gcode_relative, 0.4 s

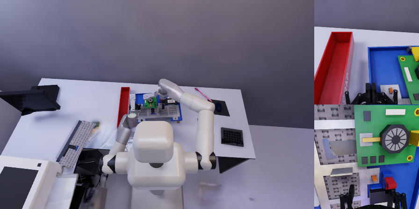R 531 -64 102, 14 0 -99, 99 2 14, 70. L 534 158 88, 83 2 -56, 3 -100 1, 4. Camera -182 1 1288, 51 -1 -86, -3 -100 0

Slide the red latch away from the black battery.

T1 G91 G1 X1.1 Y-3.6 Z1.9
T2 G91 G1 X0.3 Y0.2 Z0.9 A0.0 B0.0 C0.0 S0.0
